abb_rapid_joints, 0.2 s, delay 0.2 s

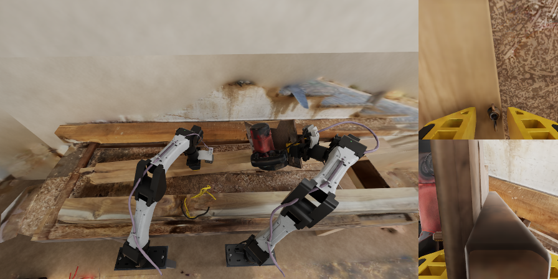R joints -49 114 117 -87 -67 -78, 368 -419 301, 72 58 -39, 59 -80 -9, 32. L joints -27 132 118 -74 12 66, 397 -3 89, -5 -20 -98, -100 4 4, 26. Camera -61 -54 871, 63 -1 -78, -3 -100 0
T_ROB_R: MoveAbsJ [-49.1,114.1,117.2,-87.2,-66.9,-77.9], vmax, fine, tool0;
T_ROB_R: g_MoveTo 32.0;
T_ROB_L: MoveAbsJ [-26.5,131.6,118.4,-74.4,12.0,65.8], vmax, fine, tool0;
T_ROB_L: g_MoveTo 25.9;

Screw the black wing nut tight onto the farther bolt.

T_ROB_R: MoveAbsJ [-47.5,114.2,117.5,-88.0,-67.0,-76.3], vmax, fine, tool0;
T_ROB_R: g_MoveTo 0.0;
T_ROB_L: MoveAbsJ [-26.5,131.8,118.3,-75.0,11.8,65.4], vmax, fine, tool0;
T_ROB_L: g_MoveTo 0.0;
